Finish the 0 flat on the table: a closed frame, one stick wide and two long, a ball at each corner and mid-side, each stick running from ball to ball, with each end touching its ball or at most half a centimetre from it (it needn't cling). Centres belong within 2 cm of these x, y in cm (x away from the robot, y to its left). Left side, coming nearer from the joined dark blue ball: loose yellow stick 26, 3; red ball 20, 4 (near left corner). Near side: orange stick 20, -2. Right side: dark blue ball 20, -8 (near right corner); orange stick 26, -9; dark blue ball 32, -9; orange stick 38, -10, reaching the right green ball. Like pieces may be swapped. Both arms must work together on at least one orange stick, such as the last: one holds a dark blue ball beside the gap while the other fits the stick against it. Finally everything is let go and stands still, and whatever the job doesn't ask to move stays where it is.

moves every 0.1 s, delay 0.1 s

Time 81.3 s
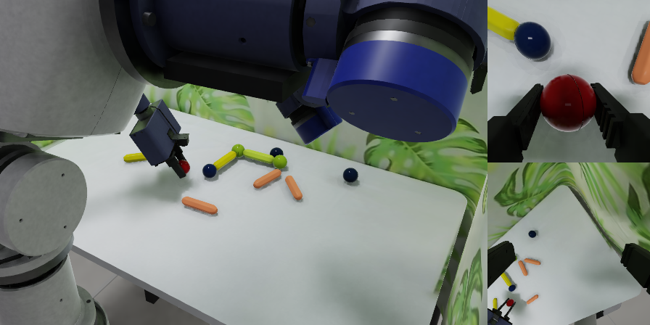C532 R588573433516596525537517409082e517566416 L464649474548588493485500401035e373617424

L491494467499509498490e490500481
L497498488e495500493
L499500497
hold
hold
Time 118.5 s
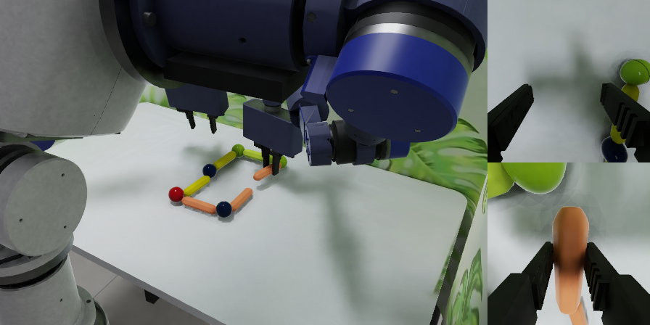C532 R516652487501600500572499430021e534587402 L475642520511597523592499460053e395601464

hold
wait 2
R502497500500499501490e499502499
R511491499502498502490e496508494
R525485496503498502490e492515488
R542484488503499502490e488518484
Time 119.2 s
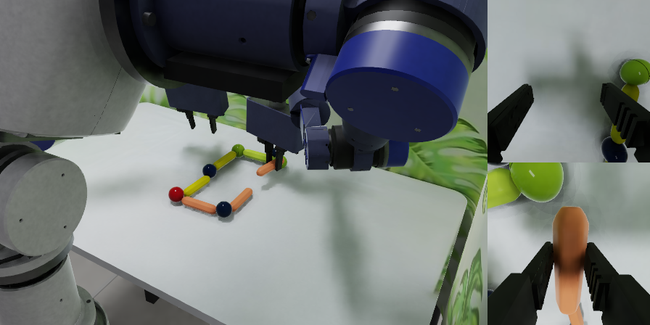C532 R522648486498600502574503433021e533590399 L475642520511597523592499460053e395601464

R558487476502502501490e487521481
R567495462499504499490e488520480
R566500452497506498490e489518481
R554503452496506498490e491514484
R533504467497504499490e495508490
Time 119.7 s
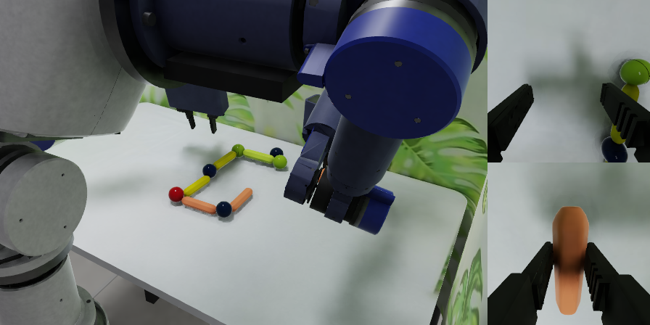C532 R555645467500600500570500428021e528599390 L475642520511597523592499460053e395601464

R511502487e498503496
R501500498
hold
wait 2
L504500499500501499500e500499501
L517497495502503498500e504495505
